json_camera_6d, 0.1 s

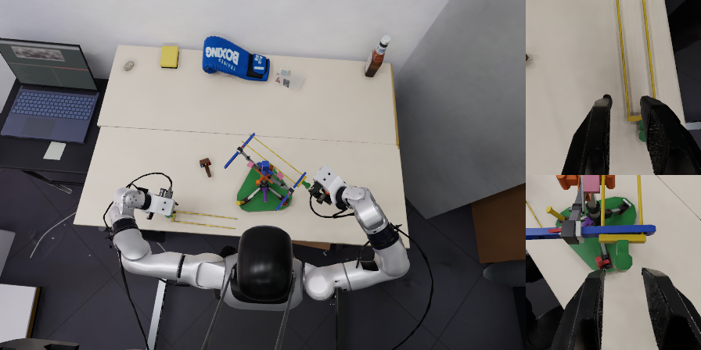R 150 36 877, -54 -16 83, 64 -72 28, 27. L -293 108 987, 52 25 81, -21 96 -16, 21. Camera 1079, 1 -33 -94
{"right": {"position": [0.150, 0.036, 0.877], "rotation": [-0.552, -0.674, -0.491, 0.636, -0.721, 0.275], "gripper": 0.027}, "left": {"position": [-0.293, 0.108, 0.987], "rotation": [0.826, 0.082, -0.557, -0.206, 0.965, -0.164], "gripper": 0.021}}

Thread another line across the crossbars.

{"right": {"position": [0.150, 0.036, 0.877], "rotation": [-0.553, -0.673, -0.490, 0.636, -0.722, 0.274], "gripper": 0.028}, "left": {"position": [-0.315, 0.141, 1.011], "rotation": [0.864, -0.034, -0.503, -0.130, 0.949, -0.289], "gripper": 0.019}}
